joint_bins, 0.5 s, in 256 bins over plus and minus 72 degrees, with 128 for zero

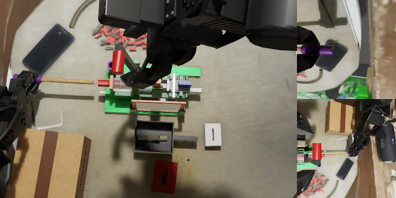R joints -143 -39 127 -122 -110 40 11, 389 -13 373, 13 48 -87, 97 -25 0, 71. L joints -19 60 -52 -117 148 -29 32, 471 225 80, 61 -23 -76, 73 -20 65, 18. Camera 176 -3 1005, 20 -4 -98, -20 -98 0

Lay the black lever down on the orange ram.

131 130 128 129 129 126 127 170 128 128 128 128 128 128 128 0
